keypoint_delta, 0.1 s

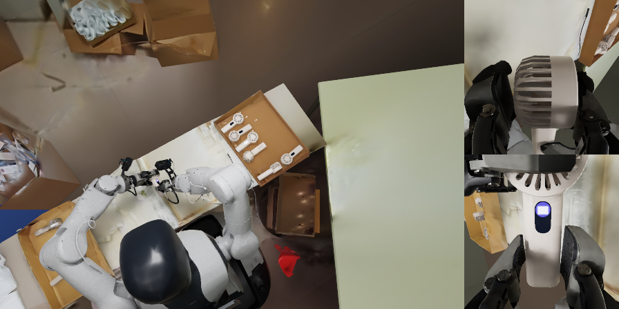R -355 1302 115, -75 67 -3, 62 71 33, 35. L -391 1320 174, 62 71 32, 57 -69 44, 53. Camera 1490, -1 98 21, 100 1 0

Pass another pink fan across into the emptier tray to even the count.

R500500500484482491516518508 L500500500477528482523472518
